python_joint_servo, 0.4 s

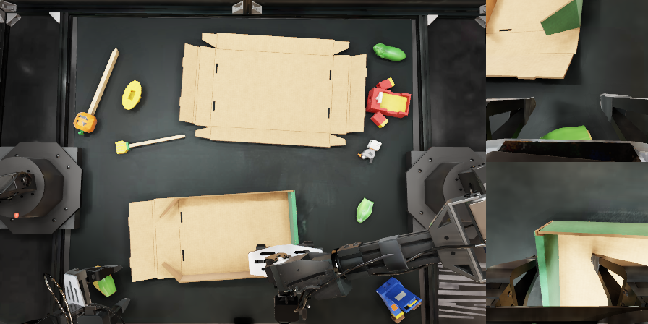R joints 20 25 11 0 63 -74, -135 -96 19, 2 -14 -99, -8 99 -14, 66. L joints -76 10 44 52 58 -118, -213 270 38, 26 -61 -75, -96 -18 -19, 67. Camera 1 3 847, 7 0 -100, 1 -100 0
right.servo_j([0.350, 0.433, 0.191, 0.003, 1.101, -1.292])
right.gripper.move(0.066)
left.servo_j([-1.332, 0.180, 0.776, 0.908, 1.017, -2.061])
left.gripper.move(0.067)

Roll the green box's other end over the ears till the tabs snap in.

right.servo_j([0.341, 0.456, 0.209, 0.000, 1.096, -1.288])
right.gripper.move(0.067)
left.servo_j([-1.308, 0.219, 0.801, 0.972, 0.965, -2.124])
